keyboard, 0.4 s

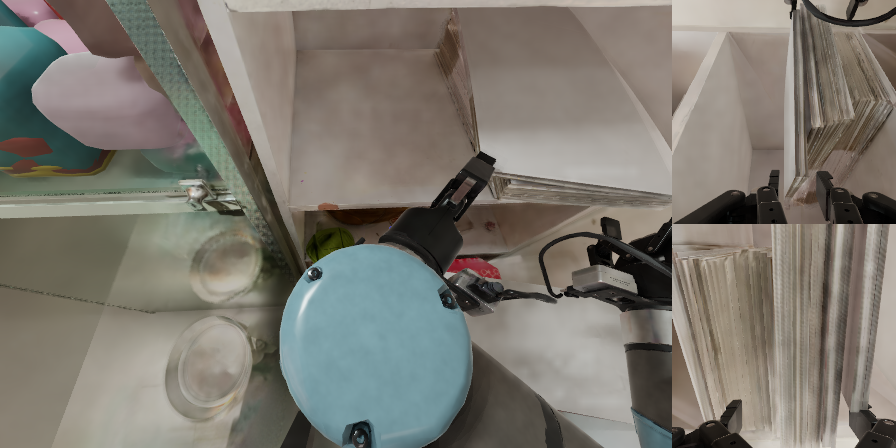R 463 293 187, 38 -1 93, 0 -100 -1, 87. L 191 248 207, 66 0 75, 0 100 -1, 34. Camera 410, 2 89 46, 100 -2 0

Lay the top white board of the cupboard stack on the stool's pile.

L> x1
